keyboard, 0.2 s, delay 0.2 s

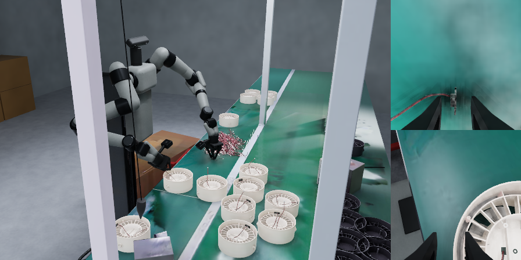R -135 768 1570, 43 71 56, 78 1 -62, 24. L 100 828 1833, 0 100 0, -58 0 81, 25. Camera 845, 0 34 94, 100 0 0

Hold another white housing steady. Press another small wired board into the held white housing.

-
